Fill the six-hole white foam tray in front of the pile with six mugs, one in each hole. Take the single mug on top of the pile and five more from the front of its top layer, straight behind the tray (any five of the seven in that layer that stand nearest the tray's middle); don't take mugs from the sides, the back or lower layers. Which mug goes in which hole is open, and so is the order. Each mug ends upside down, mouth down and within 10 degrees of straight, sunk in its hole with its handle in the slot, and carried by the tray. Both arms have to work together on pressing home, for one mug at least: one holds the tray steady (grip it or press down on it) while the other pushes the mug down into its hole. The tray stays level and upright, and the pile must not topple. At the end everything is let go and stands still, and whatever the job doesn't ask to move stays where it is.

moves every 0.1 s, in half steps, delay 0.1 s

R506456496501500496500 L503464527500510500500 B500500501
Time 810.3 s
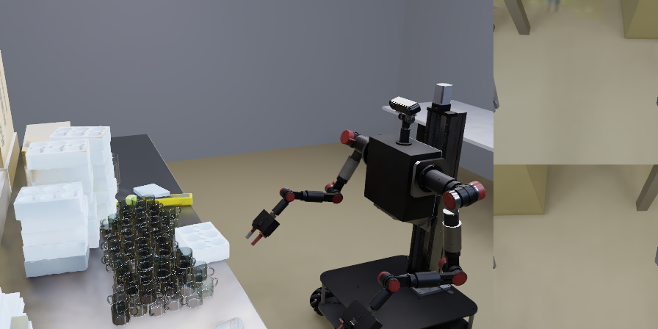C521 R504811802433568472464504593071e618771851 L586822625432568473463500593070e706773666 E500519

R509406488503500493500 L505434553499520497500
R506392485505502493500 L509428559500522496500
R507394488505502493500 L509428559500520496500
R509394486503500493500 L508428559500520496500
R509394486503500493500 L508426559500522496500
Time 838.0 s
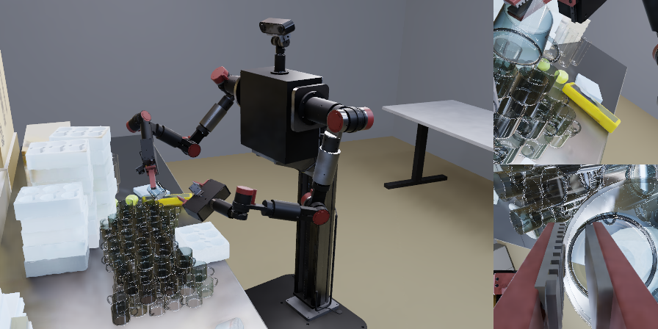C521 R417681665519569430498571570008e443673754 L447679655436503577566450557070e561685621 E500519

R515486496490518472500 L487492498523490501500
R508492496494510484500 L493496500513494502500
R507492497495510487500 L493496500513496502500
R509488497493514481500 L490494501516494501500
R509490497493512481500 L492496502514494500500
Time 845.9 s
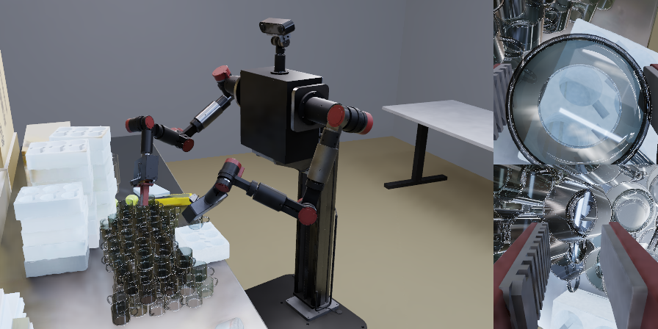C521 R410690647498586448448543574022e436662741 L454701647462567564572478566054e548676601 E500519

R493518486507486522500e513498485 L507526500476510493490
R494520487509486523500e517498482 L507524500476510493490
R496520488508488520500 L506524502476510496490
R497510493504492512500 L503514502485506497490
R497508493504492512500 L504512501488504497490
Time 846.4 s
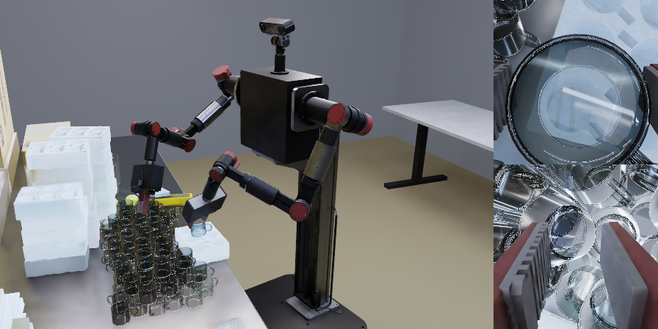C521 R409696643488588454432527568022e439661738 L456708648471582550577489563054e542673601 E500519

R497514491507490514500 L504516501483506496490
R497510491506492513500 L504514501483506496490
R497510493504492512500e516502491 L503514499486506496490
R498510492504492512500e518504491 L502514501488506497490
R500510493505494511500 L503512502487506498490
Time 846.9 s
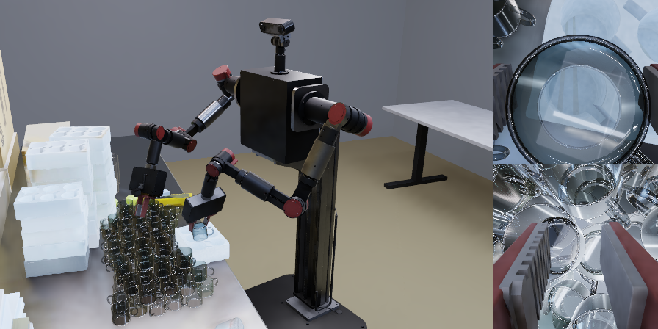C521 R408698641480588456424514563022e440661736 L457712648477589540580494560054e539670602 E500519

R499508494505494511500 L503510499488504497490
R497508493503494509500 L502510501489504498490
R499508494502494508500 L502508501491504499490
R498506496503496507500 L502508501492504497490
R498506496503496507500e516502491 L500506500492504497490e493502524
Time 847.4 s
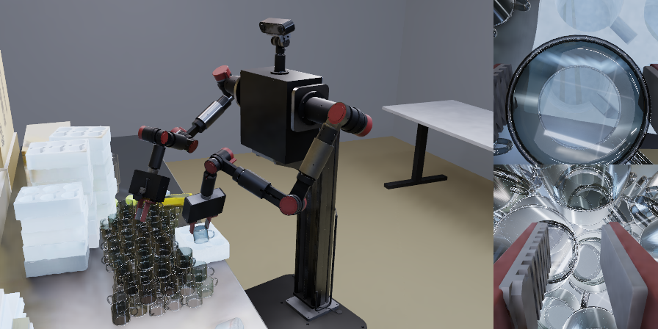C521 R407701639475587458420505559022e442661735 L458715648480593531582498557054e536669604 E500519

R501506496503494507500e519504493 L502506501491502499490e495506528
R501506496503496507500 L503508502494502498490
R499506497 L501508503
R500506500 L498506503
R500508500 L498506503e501506520
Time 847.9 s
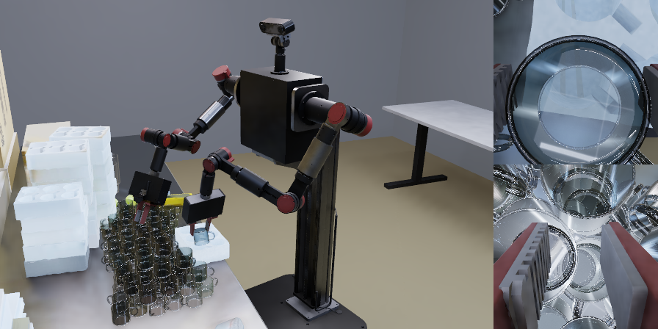C521 R407702638471587459418500557022e444661733 L458717648483595527583500556054e534669607 E500519

R500508500 L498506503e503508524
R500508500 L498506506
R500508500 L497508505
R500506500e514504497 L498504503
Re513504494
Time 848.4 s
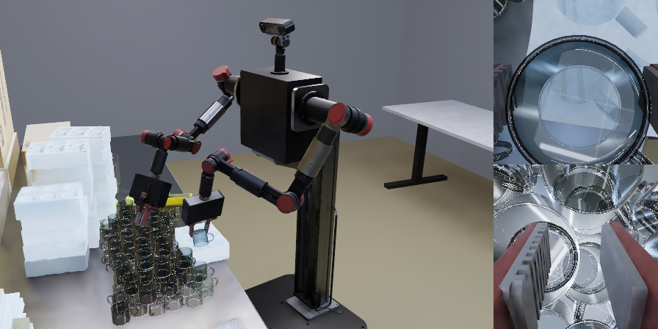C521 R407705638471587459417499557022e445662734 L458719649483595526583500556054e534670611 E500519

hold
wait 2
L499502502
R500502500500504500500 L497504505499500502490
L497506505
R501504498500504500500 L497504505
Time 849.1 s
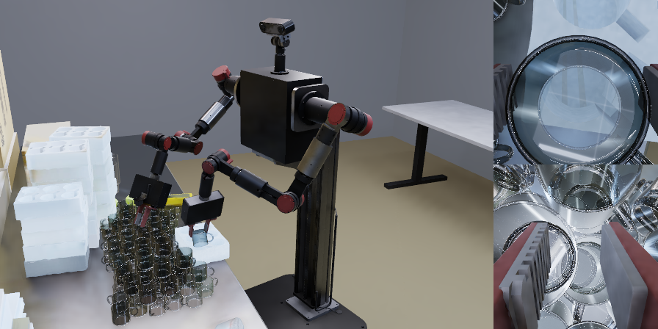C521 R407705638471587459418499558022e446662733 L457719650482595526583501555054e534671611 E500519

R500504500 L497504505
R500504500500506500500 L496504507499502502490e503506521
R500504500500506500500 L494504506e503506524
R501504498500504500500 L496506507
R500504500501506498500e516500491 L497504505
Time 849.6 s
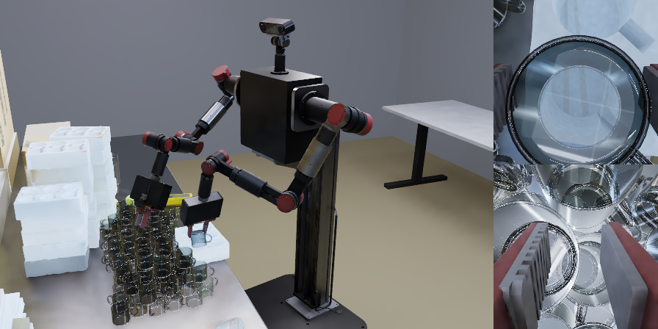C521 R407706638470587460420499560022e447663733 L456721651481595526584502555054e534671614 E500519

R500504500501506498500e516500491 L497504505501500503490
R503504499 L496504507
R503502499500504500500 L498504506
R501504498 L499506502
R500506500 L500508500
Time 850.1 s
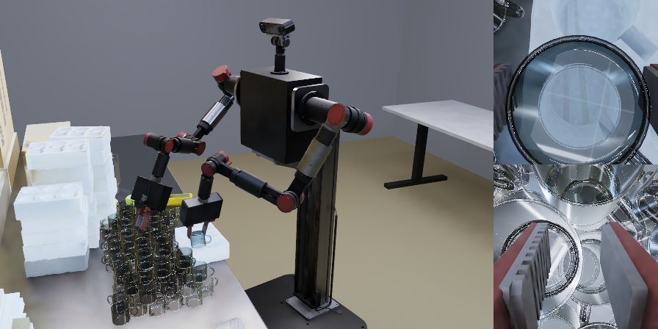C521 R407707638469587462422500563022e449663731 L455722652480595526584502555054e535672616 E500519

R499506502 L500508500502500501490e508508513
R500506500 L500508500e510508514
R500504500 L502506501
R500504500 L501506498503500502490
R499504502 L501506498507500504490
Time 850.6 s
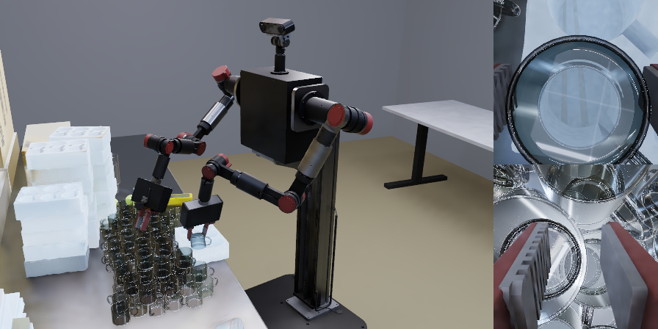C521 R407708638469587462422500563022e450663731 L455724653479594527584503555054e536673617 E500519

R499504502 L504508498507500504490
R498504499e512502496 L502508497507500504490
R500504500e512502496 L502508497507500504490
R502504501 L501506498507500504490
L503504499
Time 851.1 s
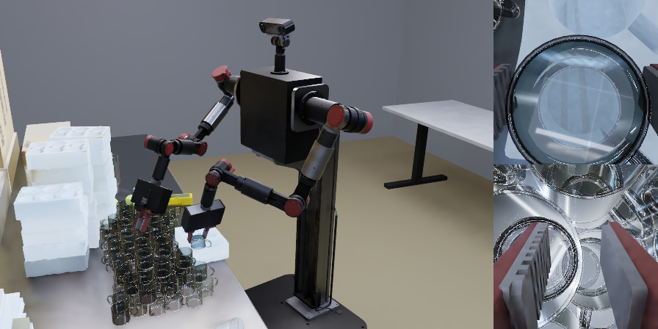C521 R407710638469587462422499563022e451663731 L455726652475591533584503555054e541676615 E500519

R500504500 L503504499505500503490
R500508500 L501506498507500504490
R500508500 L502508497507500504490
R500508500 L502508497507500504490
R500508500 L502508497508500503490
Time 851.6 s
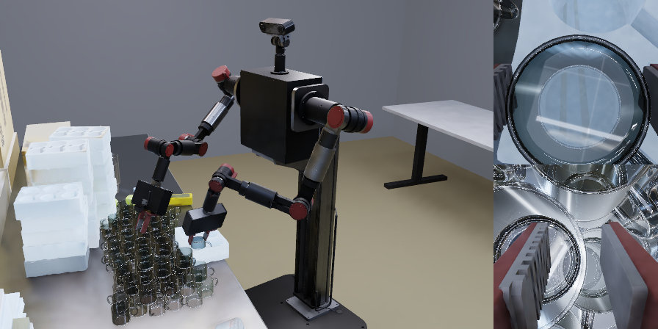C521 R407711638469587462422500563022e452664732 L456728651472588538584503555054e545678614 E500519

R500508500 L502508497508500503490
R500506500 L503504499
hold
hold
hold
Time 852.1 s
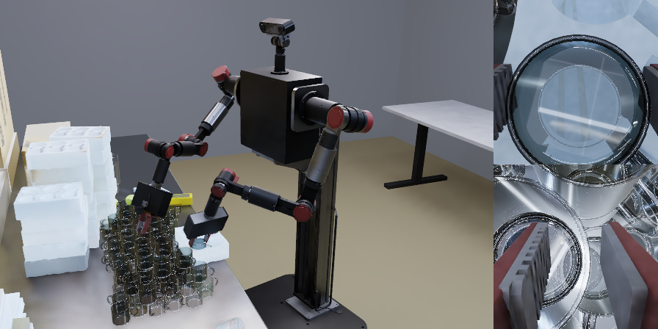C521 R407712638469587462422500563022e452664732 L456730651471586541583502555054e547679613 E500519

hold
R500500500500502500484 L500500500500500500517
R500498500500502500484 L500500500500500500517
R500500500500500500493 L500500500500500500510
hold
hold
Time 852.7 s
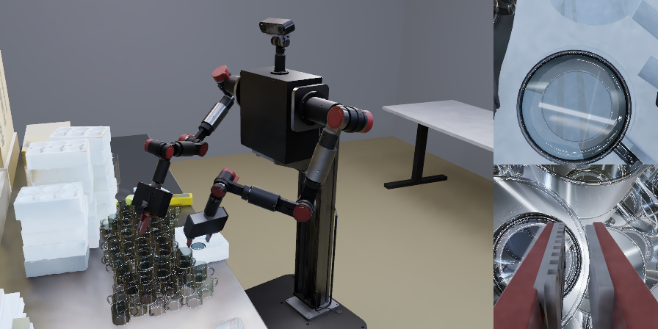C521 R407713638468587462423500564009e452664732 L456729651470586541583502555069e547679613 E500519

hold
R500490500 L500490500
R500482500 L500478500
R500476500 L498470499
R500472500 L498466499
R500466500 L491454503514496504500
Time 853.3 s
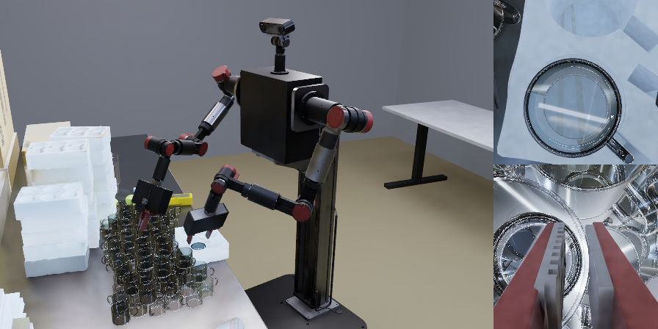C521 R407710638469587463423500564009e451663731 L456725651470586541583502555069e547679613 E500519

R500464500 L481442504528492509500
R498460499 L476434503530490508500
R500456500 L475430505532490507500
R507464507486500493500 L481446504532490507500
R515476517472500484500 L487464506532490507500
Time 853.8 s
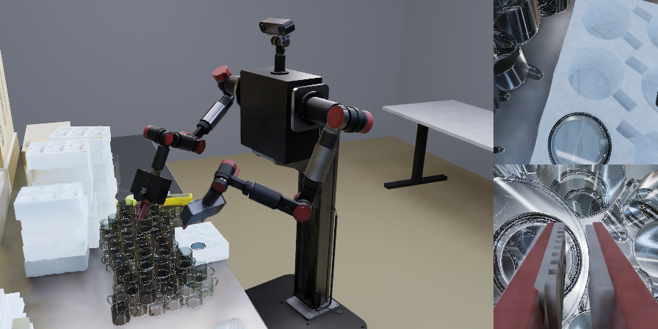C521 R408698638470586460423502563008e450662731 L451709652461571559579493561069e547678612 E500519

R516484523468500479500 L488468504530490506500
R515486524468500479500 L489468502530490508500
R517482521468500479500 L489468502530490508500
R516484523470500480500 L489470505530492506500
R514482522469500482500 L489468502532492507500
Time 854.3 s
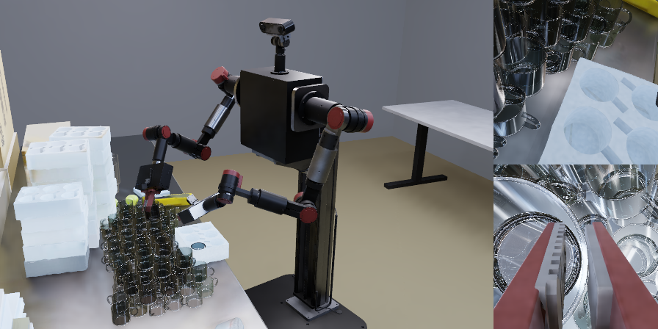C521 R414693642486575435426535557008e455673743 L448700653451549572574480564069e551681615 E500519

R514482522469500482500 L489466502532490507500
R516482523468502479500 L489468502532490507500
R516482523468502479500 L489468502532490507500
R514480522469500482500 L489468502532490507500
R514480522470500480500 L489466502530490508500
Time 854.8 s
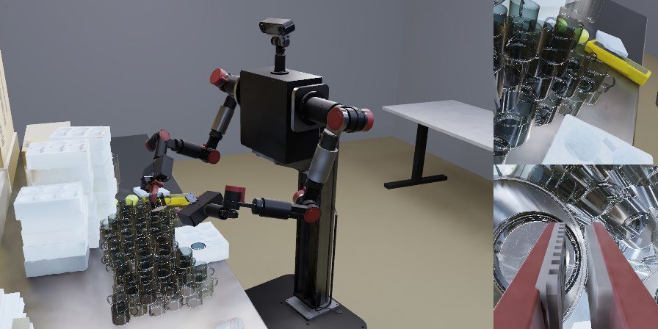C521 R418687648498554416435563542008e463681755 L445691653442522578571466562069e553682620 E500519

R516482523468500479500 L489466502532490507500
R516480523467500480500 L489468502532490507500
R516480523470500480500 L489468502532490507500
R513480523470500480500 L489468502532490507500
R514480522468500479500 L489466502532490507500
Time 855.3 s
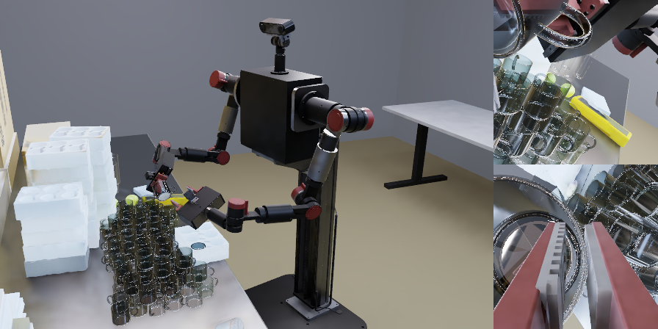C521 R422682654505526404448583520008e474685762 L442682654434494575568453556069e555683628 E500519

R516480523468500479500 L489468502530490506500
R516478523468500479500 L487466501530490508500
R516480523468500479500 L487464501530490508500
R514478522468500479500 L487464501532492507500
R514478522468500479500 L487464501532492507500
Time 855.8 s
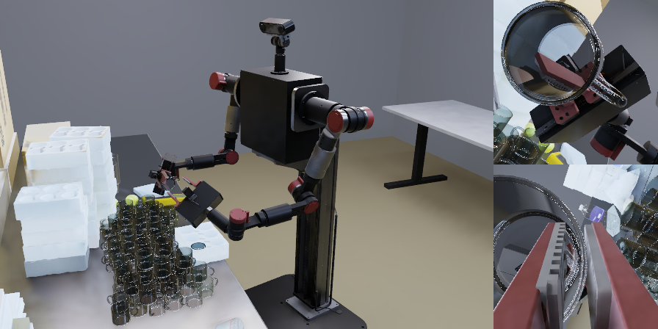C521 R425676660507495400465593493008e483685764 L438673654429469563567442547069e554682637 E500519

R508488513483500489500 L493478500518494502500
R502498504 L500494500
hold
hold
hold
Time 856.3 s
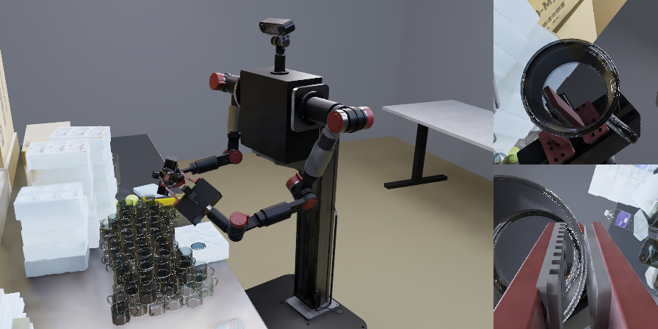C521 R427675663507485401472595483008e487685764 L437669654427461557566439543069e553681641 E500519

R502494497 L495494504
R507490493 L492488509501502503500
R508488491 L491486510
R507490493 L490486508
R507490493 L490488508500502500500
R508490491 L491488510
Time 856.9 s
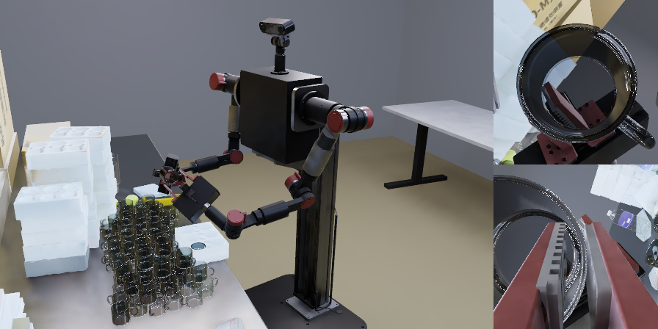C521 R429672661507484401472594483008e488684763 L435667656428460557567439542069e551680642 E500519

R506494494 L496492507
Le502502489
Le503502488
hold
L500500500499500502474
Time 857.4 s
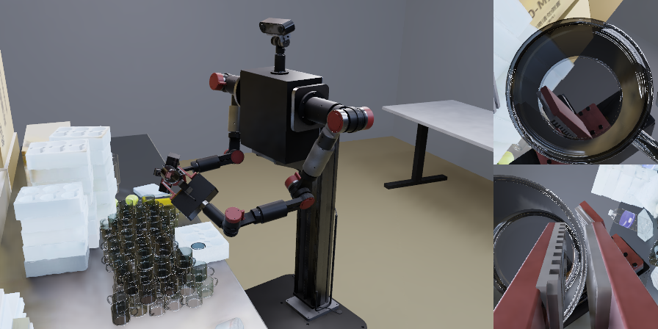C521 R430671660507484401472594483008e489684762 L434666657429460558568439541069e551680641 E500519

L500500500499500502474
L500498500500500500484
L500498500500500500490
L500500500500500500490
L500500500500500500490
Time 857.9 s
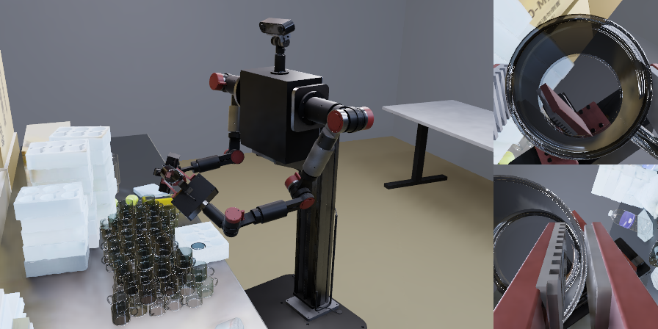C521 R429671660506484401472594483008e489684762 L434666657429460558568440542054e551680641 E500519

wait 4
R500498500500500500515
R499500502500500500515
R500500500500500500508
hold
hold
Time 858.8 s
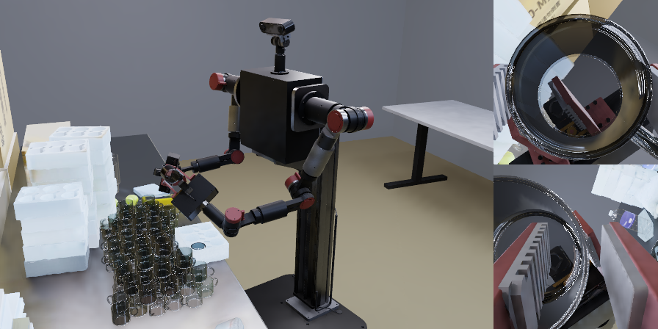C521 R429671660506484401472595483022e488684763 L434666657429460558568440542054e551680640 E500519

hold
R493498510 L505498489
R487498520 L512498479
R484498520506500506500 L516510487483506496490
R480498518513498513500 L517520497470512492490
R480498515516496516500 L516524501465512491490
R480498515516496516500 L514524505465512491490
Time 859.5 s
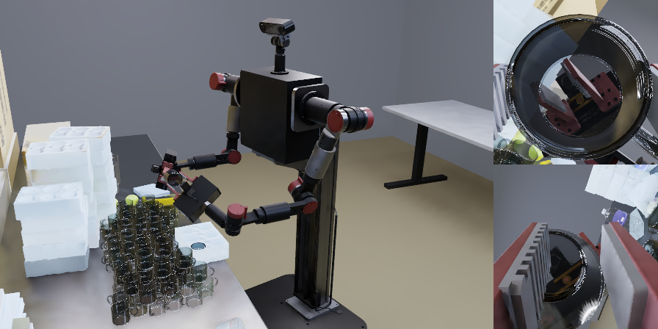C521 R426670664508490401468594488022e484685765 L438668655431472567568443546054e553682634 E500519

R480500515517496514500 L511526505465512491490
R478500514517496514500 L510528507464512493490
R478502514516496516500 L509526508464512493490
R477504513516496516500 L508526510465512491490
R478504512516498516500 L506526509465512491490
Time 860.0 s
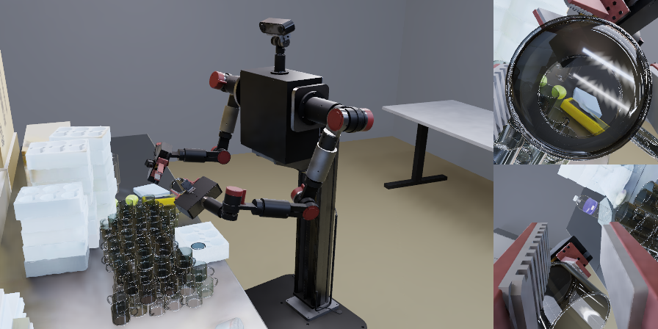C521 R421670668513507401455589500022e473686769 L441676657438502579569454556054e552682623 E500519

R478506512516498516500 L506526509467512492490
R476508510516496516500 L504526508467512492490
R477510509517496514500 L503526509465512491490
R477512506517496514500 L503522509464512493490
R477512506516496516500 L504524512464512493490
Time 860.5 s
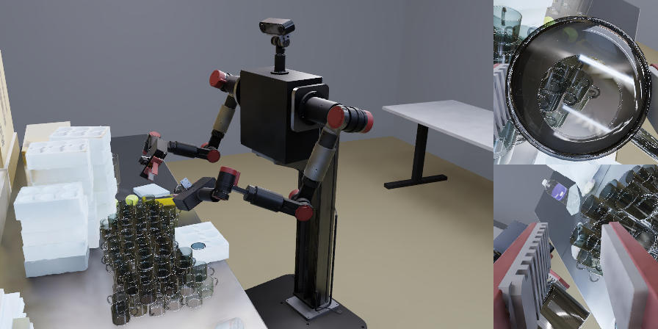C521 R415673671514524404443581512022e461685771 L442683660449533580573467560054e546678615 E500519

R478514504514496514500 L502524511465512491490
R479516503515496513500 L503524509465514491490
R479516503517498514500 L502522511467514492490
R480516501516498516500 L502522511467512492490
R483518500516496516500 L502522511464512493490
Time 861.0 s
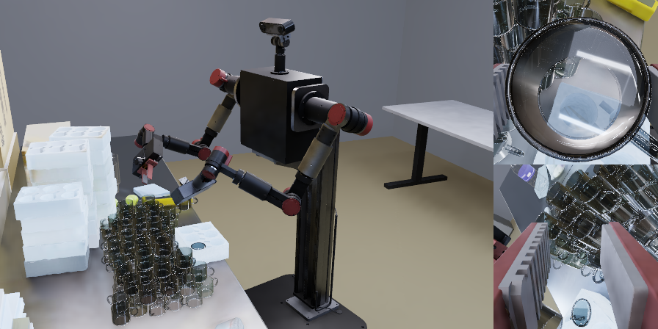C521 R409677671512540409432570521022e451682771 L444690663463562569578480559054e536671611 E500519

R482520498516496516500 L501522510464512493490
R482520498516496516500 L501522510465512491490
R484520499517496514500 L499522512465512491490
R483520496517496514500 L501520513467512492490
R484520494514498514500 L501520513467512492490
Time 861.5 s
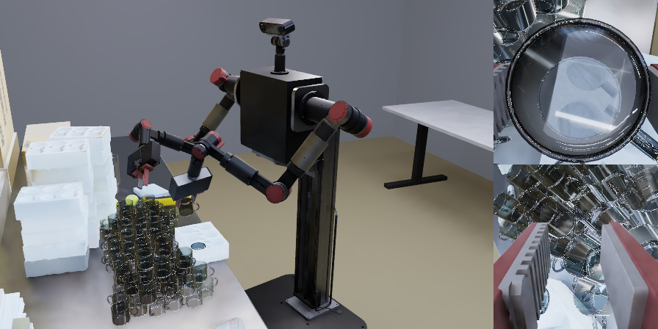C521 R405683671509555417422556528022e444679770 L444697667476584548583493555054e524662614 E500519

R486520495514498514500 L501522510465514491490
R486520495516496516500 L501520513465514491490
R486520493516496516500 L500518514481506497490e484486542
R487522494517496514500 L499518516e505510532
R487522494517496514500 L502524516
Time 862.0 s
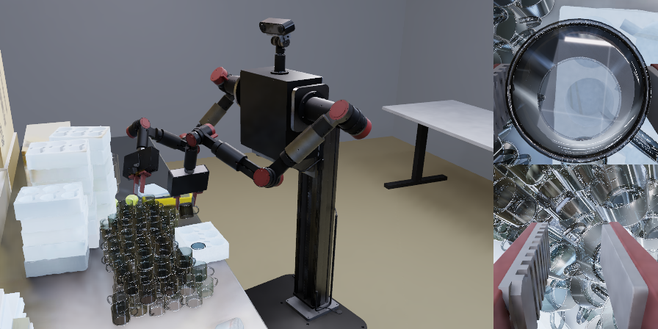C521 R401689669503568427414539533022e439676767 L444703670484595527588501548054e516653622 E500519

R488520492514496514500 L500524514
R490520493514496514500 L500520514
R490520493515498513500 L500520514
R494510494509498508500 L499512509e505508521
R496510495509498508500 L500510507e507508522
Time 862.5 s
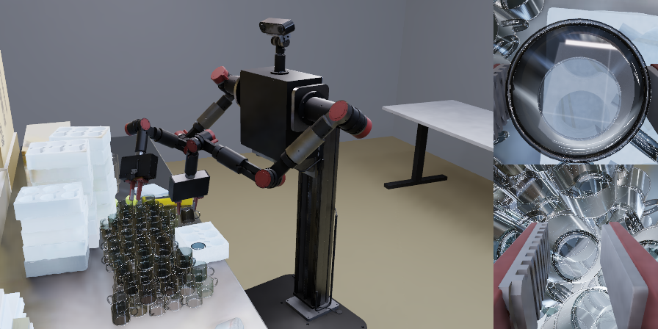C521 R397694669495578437409523535022e436673764 L444709673485595527588501548054e517656626 E500519

R493514496510498509500 L501514513
R494512494509498508500 L501514510
R494512494509498508500 L500512507
R493512496509498508500 L500512507
R495510497509498508500 L499510509
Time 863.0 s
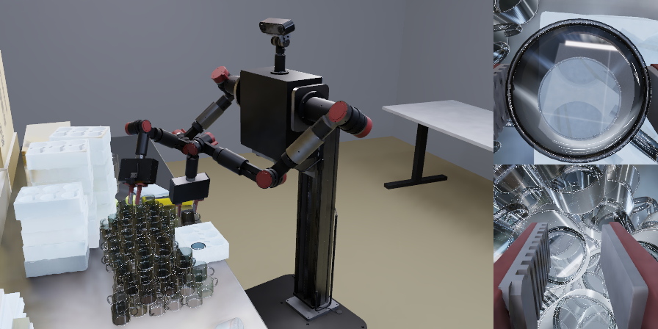C521 R396698667490583444407513535022e434671761 L444712676485595527588500548054e518657629 E500519

R496508495508498506500 L500508507
R496508495507498504500 L500508507
R498508496506498506500 L500508507e505504518
R498506496506498506500 L499506504e505504518
R497506498506498506500 L499506504
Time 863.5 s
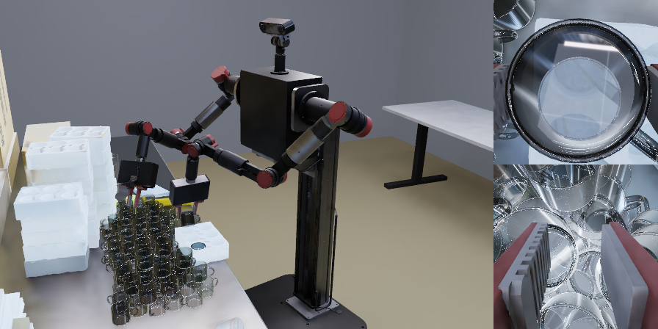C521 R395701666486585450406505534022e434670759 L444715678484595527588501548054e519658631 E500519

R497506498505500503500 L499506504
R498506496505500503500 L499506504
R499506497 L499506504
R500508500 L499508504
R500508500 L497506505
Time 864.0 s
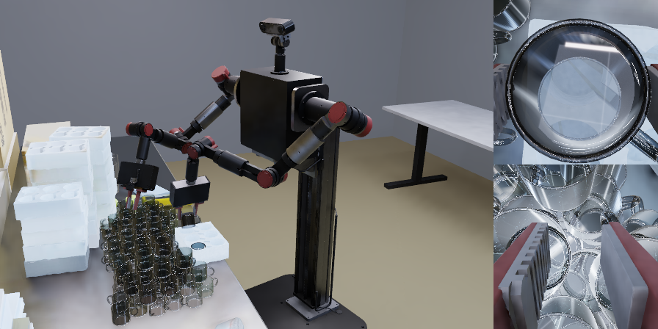C521 R394702666484587453406500533022e433669757 L444717679485595527588500548054e519658633 E500519

R500508500 L497506505
R500508500 L498506503
R500508500 L498506503
R500506500 L498504503
hold
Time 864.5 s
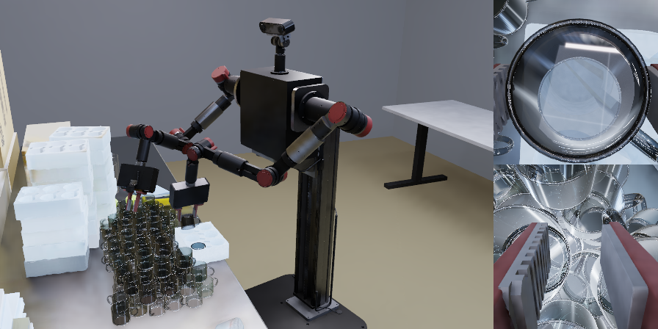C521 R394704666484587453406500533022e434670758 L443718680485595527588500548054e519658634 E500519

hold
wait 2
L499502502
R500502500 L498506503502500501490
L498506503
R500502500 L497506505502500501490
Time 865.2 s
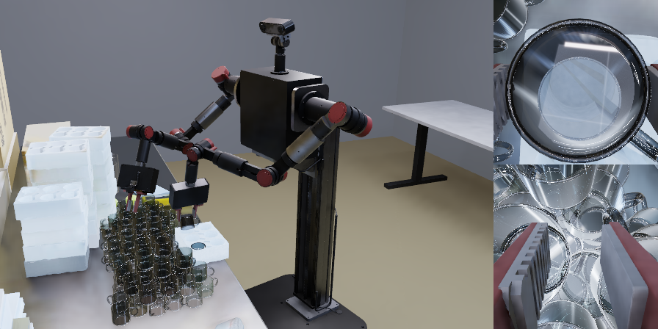C521 R394705666483587453406500534022e434670758 L443719681484595527588501548054e519658634 E500519

R501502498 L495506504502500504490
L498506503
R503502499 L498506503
R503504499 L497506505502500501490
L498506503
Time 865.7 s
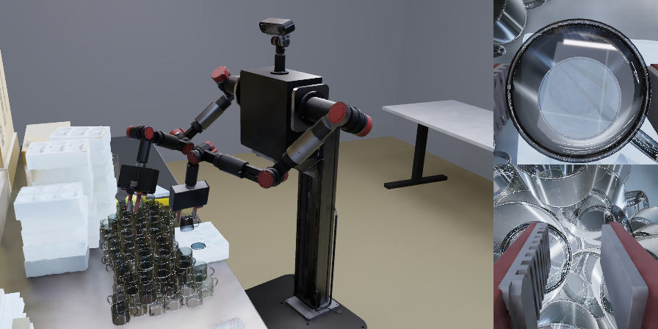C521 R394705666483587453406500533022e434670758 L442721682483594529588501548054e520659634 E500519

L499506502501500503490
R503502499 L499506502
R504504498 L500508500502500501490
R502506497 L500506500
R504506498 L501508498503500499490
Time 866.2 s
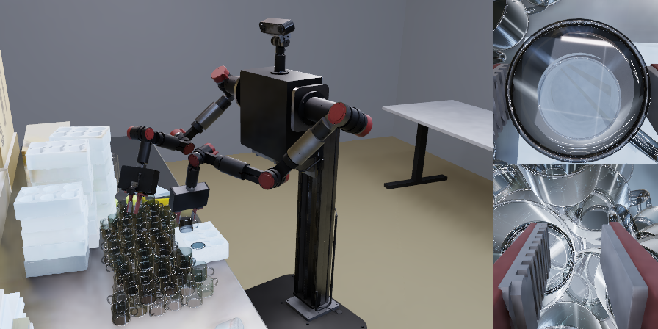C521 R395706665483587453406500533022e435671758 L441723682481594529588503548054e521660634 E500519

R503504499 L501506498
R501506498 L501506498503500502490e511512505
R501508498 L501508498507500504490e516518501
R502508501 L501508498508500503490
R500508500 L502508497508500503490
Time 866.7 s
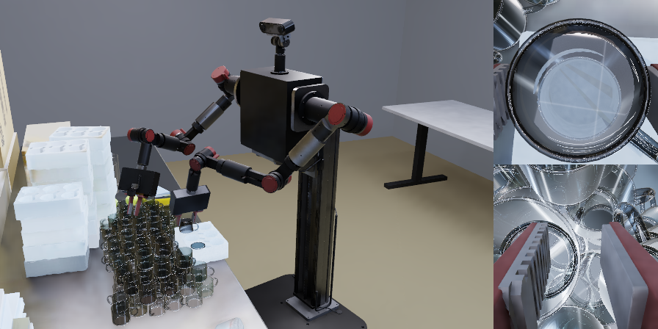C521 R395708665483587453406500534022e435671758 L442725682479592533588502548054e523663633 E500519

R500508500 L502506497507500504490
R500508500 L502508497505500503490
R500506500 L501506498503500502490
R500506500 L503506499505500503490
R500506500 L501506498508500503490
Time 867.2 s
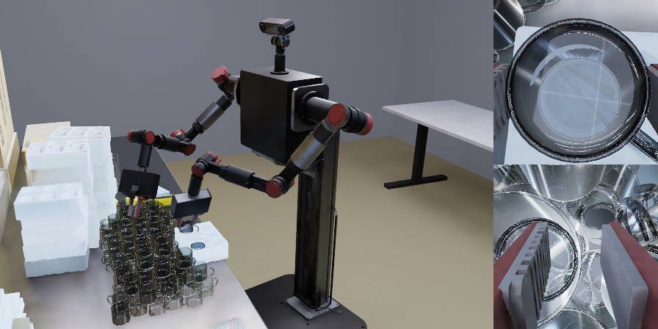C521 R395710665483587453406500533022e436672759 L442727681476589538588503548054e527666631 E500519

R502508501 L502508497508500503490
R500508500 L502508497507500504490
R500508500 L502508497507500504490
R500508500 L502506497508500503490
R500506500 L501506498
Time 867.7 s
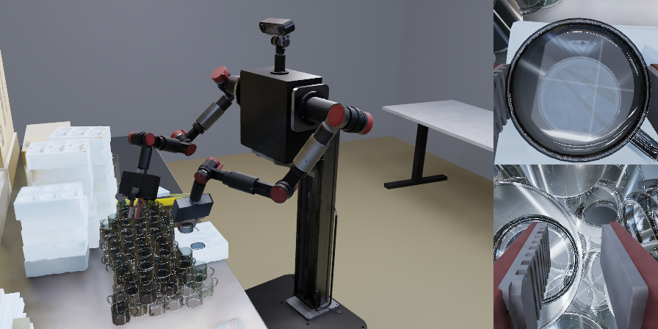C521 R395712665483587453406500533022e437672759 L442729680473585545588503548054e530669629 E500519

hold
hold
hold
hold
R500500500500500500484 L500498500500500500516
R500500500500500500484 L500498500500500500516
